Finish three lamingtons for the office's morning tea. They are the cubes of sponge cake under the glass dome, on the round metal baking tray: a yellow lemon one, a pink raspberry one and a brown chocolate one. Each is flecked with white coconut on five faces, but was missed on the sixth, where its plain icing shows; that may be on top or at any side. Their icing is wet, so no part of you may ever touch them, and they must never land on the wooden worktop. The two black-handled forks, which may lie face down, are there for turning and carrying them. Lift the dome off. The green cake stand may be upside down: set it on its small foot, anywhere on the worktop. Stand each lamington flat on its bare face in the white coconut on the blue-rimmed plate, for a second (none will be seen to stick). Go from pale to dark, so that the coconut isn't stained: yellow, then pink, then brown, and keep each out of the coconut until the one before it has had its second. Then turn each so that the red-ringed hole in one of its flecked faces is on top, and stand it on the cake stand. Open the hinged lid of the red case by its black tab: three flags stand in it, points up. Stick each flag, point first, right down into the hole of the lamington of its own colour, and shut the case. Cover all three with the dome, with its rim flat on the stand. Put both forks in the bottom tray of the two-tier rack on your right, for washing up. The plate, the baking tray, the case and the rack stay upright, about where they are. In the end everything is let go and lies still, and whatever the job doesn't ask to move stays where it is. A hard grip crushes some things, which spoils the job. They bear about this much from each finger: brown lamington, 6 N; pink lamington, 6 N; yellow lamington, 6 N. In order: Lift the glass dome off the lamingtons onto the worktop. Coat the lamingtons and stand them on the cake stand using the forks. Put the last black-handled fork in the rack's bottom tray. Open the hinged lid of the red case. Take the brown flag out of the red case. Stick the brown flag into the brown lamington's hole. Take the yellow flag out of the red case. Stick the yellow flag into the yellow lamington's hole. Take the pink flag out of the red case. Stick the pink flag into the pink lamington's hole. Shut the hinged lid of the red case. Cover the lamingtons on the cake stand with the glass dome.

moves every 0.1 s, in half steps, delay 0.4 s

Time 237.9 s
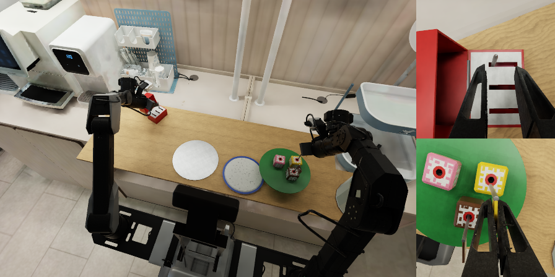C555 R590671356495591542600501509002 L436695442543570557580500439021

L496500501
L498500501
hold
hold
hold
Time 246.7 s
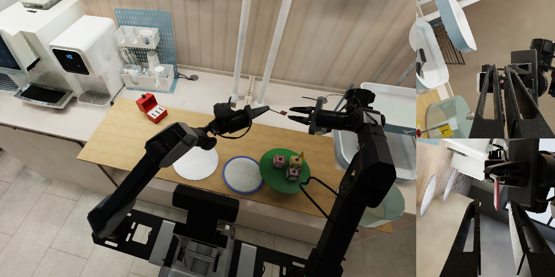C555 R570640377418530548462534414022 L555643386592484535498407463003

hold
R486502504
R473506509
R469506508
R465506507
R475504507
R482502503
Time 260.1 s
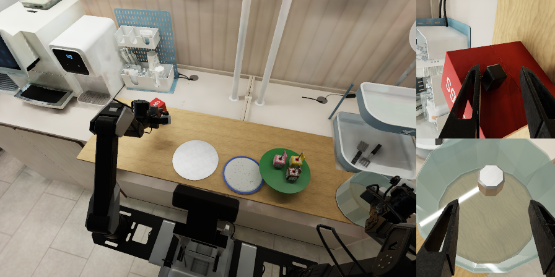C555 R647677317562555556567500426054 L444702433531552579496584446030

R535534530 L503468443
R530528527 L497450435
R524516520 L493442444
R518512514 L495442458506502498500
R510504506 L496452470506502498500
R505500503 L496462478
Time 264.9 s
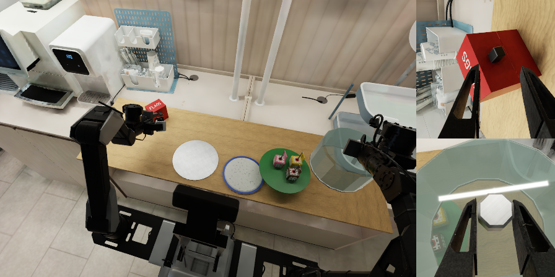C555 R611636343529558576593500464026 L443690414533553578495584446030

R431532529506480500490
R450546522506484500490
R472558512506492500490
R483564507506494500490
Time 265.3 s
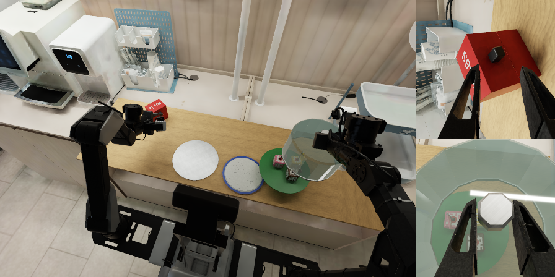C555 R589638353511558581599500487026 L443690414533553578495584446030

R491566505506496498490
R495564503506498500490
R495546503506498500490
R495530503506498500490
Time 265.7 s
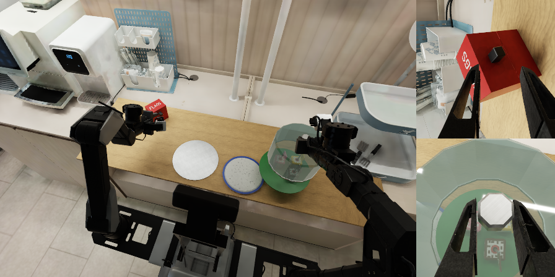C555 R580650356503557582600500496026 L443690414533553578495584446030

R495510505508498500490
R496500507508498500490
R496490507508498500490
R495484505508498500490
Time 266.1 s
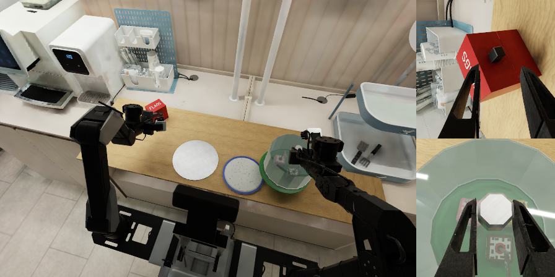C555 R580665356503558581600500496026 L443690414533553578495584446030

R495484505506498500490
R495482505506498500490
R495482505506498500490
R495482505506498500490
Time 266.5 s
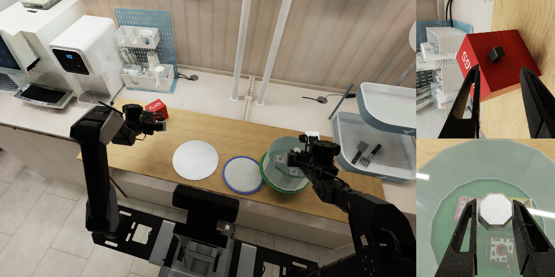C555 R580668356503558582600500496026 L443690414533553578495584446030

R497484505
R499484504
R499486502
R501490502
R500496500
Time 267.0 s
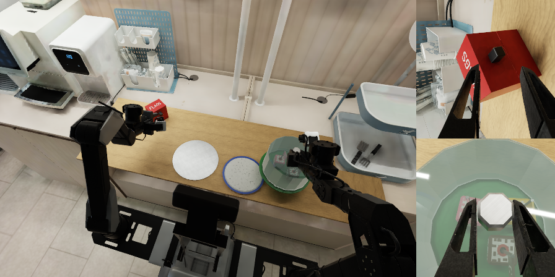C555 R579668356502557582600500497026 L443690414533553578495584446030

hold
hold
hold
hold
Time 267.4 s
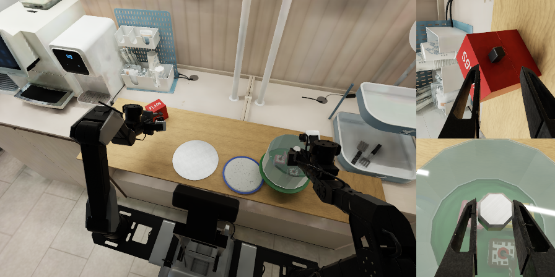C555 R579666356502555583600501497026 L443690414533553578495584446030

R499506498
R499510496
R499512496
R499512496
R499510498
R500510500
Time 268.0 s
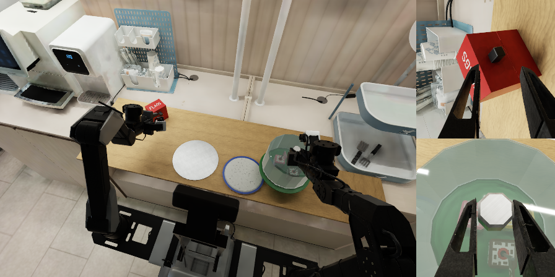C555 R579666356502555584600501497026 L443690414533553578495584446030

R500510500
R500512500
R500512500
R500508500
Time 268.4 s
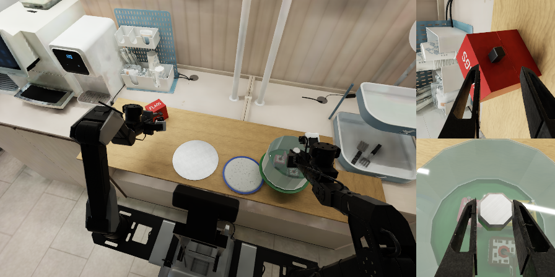C555 R579668356502555584600501497026 L443690414533553578495584446030

R500508500
R498508501
R500508500
R500508500
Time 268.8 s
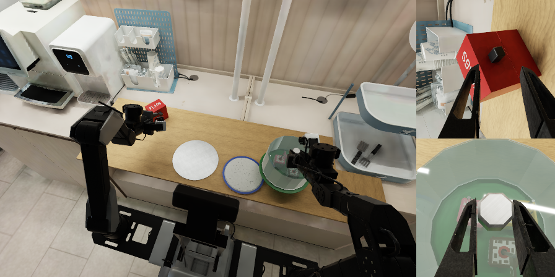C555 R579668356502554584600501497026 L443690414533553578495584446030

R500508500
R499506498
R499504498
R499504498
R499504498
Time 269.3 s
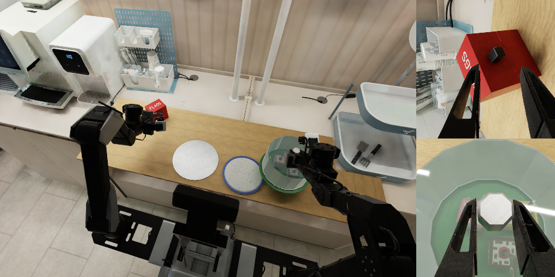C555 R579668356502554584600501497026 L443690414533553578495584446030

R499504498
R499504498
hold
hold
hold
R499502498499500498535
R500502500500500500535
R500500500500500500528
R502500499500500500508
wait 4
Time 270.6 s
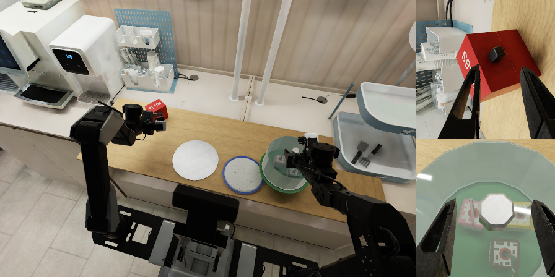C555 R579668356502554584600500498059 L443690414533553578495584446030

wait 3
R501486487
R499472473
R498454463
R499444459
R501436448
R500430438
R500434446
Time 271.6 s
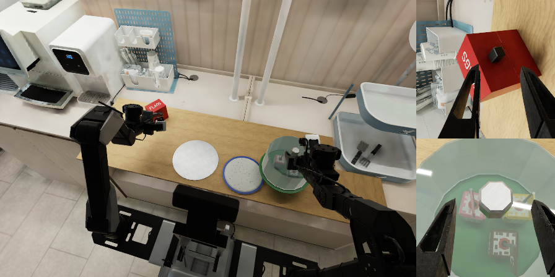C555 R579666352502556583600500498059 L443690414533553578495584446030

R499446457
R498462469
R500472475
R498478484
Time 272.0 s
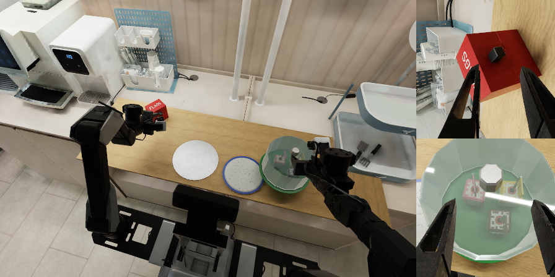C555 R579655342502556583600500498059 L443690414533553578495584446030

R499484490
R499492496
R499494498
R499496498
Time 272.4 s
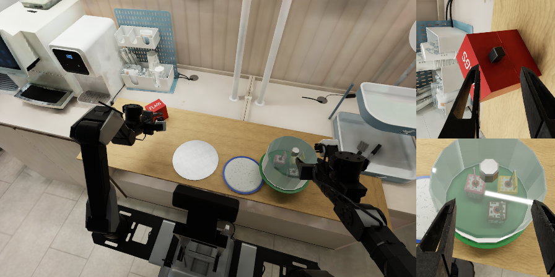C555 R579649336502555583600500498059 L443690414533553578495584446030

R500496500
R500496500
R500496500
hold
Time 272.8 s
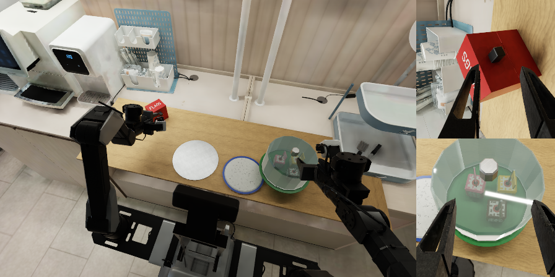C555 R579648335502555584600500498059 L443690414533553578495584446030

hold
hold
hold
hold
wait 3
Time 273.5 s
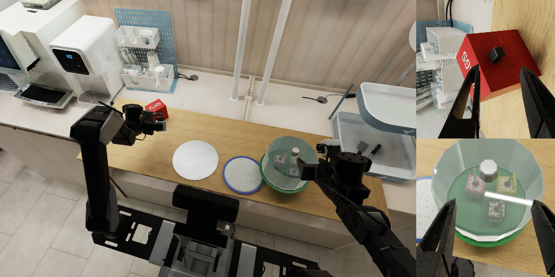C555 R579648335502555584600500498059 L443690414533553578495584446030

hold
hold
hold
hold
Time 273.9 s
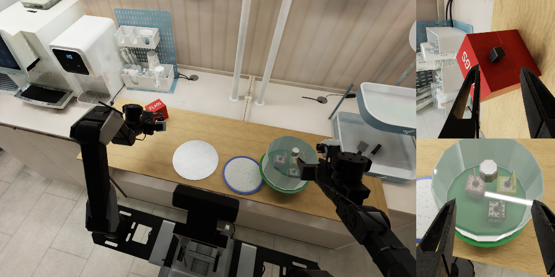C555 R579648335502555584600500498059 L443690414533553578495584446030

hold
hold
hold
hold
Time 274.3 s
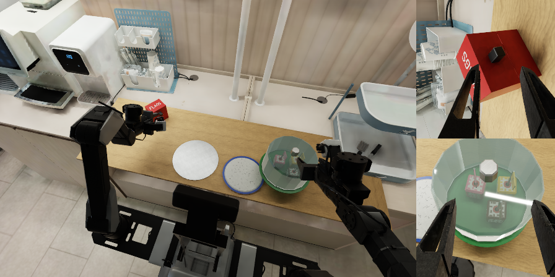C555 R579647335502555584600500498059 L443690414533553578495584446030

done
